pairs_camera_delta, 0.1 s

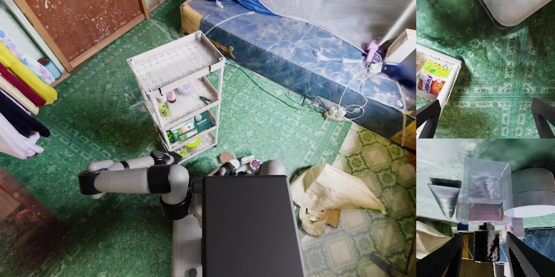R 178 212 1477, 68 7 73, -38 -82 43, 43. L -198 158 1196, -3 45 89, -55 74 -39, 89. Camera 1494, 0 -46 -89

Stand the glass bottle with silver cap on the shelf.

R: position x=+2 y=-2 z=+1 rotation rx=+0.5 ry=+0.5 rz=+0.1 grip=-1 | L: position x=+0 y=+0 z=+0
